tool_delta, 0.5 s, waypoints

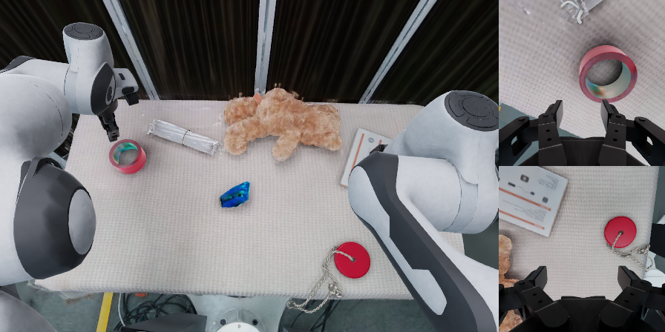R 274 652 207, -1 100 0, 0 0 -100, 85. L -394 784 431, -22 96 -14, 52 0 -85, 46. Camera 911, 1 93 38, 100 -1 0

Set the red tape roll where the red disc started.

R500500500500500500501 L515501554500500500499
